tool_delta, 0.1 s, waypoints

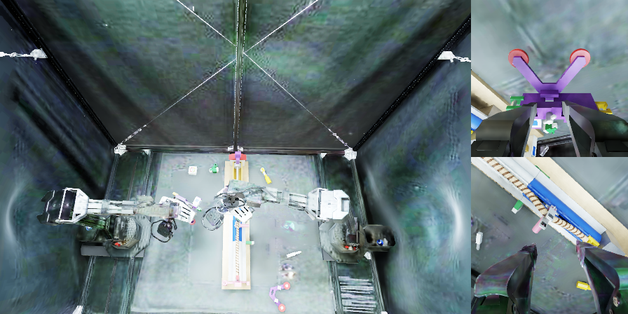R 26 1010 260, 7 98 -16, -64 17 75, 42. L -186 1106 315, 16 94 30, -89 1 45, 30. Camera 1216, 2 89 45, 100 -2 0

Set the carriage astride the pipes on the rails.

R512491493503505512500 L509473483501487502470
